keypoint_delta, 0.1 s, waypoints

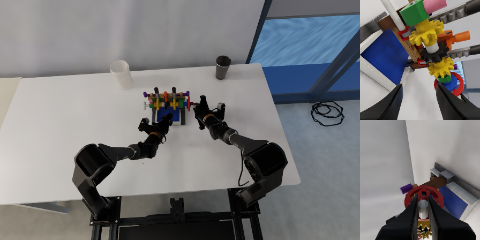R 56 824 534, -35 47 81, 0 86 -50, 13. L -79 859 486, 33 39 86, 44 -87 22, 50. Camera 979, -2 87 49, 100 3 0

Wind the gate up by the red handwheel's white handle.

R499507497500504499501496504 L500499500502497501498505499
